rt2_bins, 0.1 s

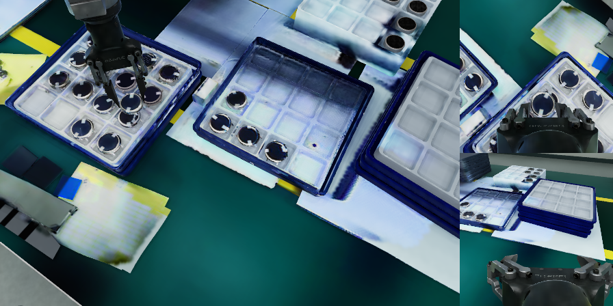R 297 -350 165, 78 19 -60, 26 -97 3, 102. L 416 247 94, -19 -20 -96, -74 68 1, 45. Camera 198 -114 650, 37 23 -90, 54 -84 0

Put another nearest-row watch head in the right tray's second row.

0 128 128 128 128 128 128 0 141 110 127 128 128 128 170
